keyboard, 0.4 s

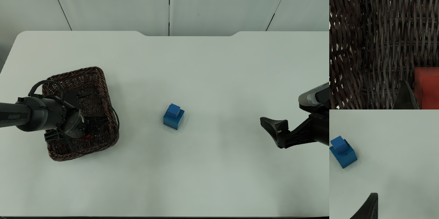R 259 433 233, -33 66 68, 90 1 43, 99. L -235 624 270, -9 97 23, 94 1 34, 51. Camera 672, 0 87 49, 100 0 0

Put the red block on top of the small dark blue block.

L> f1
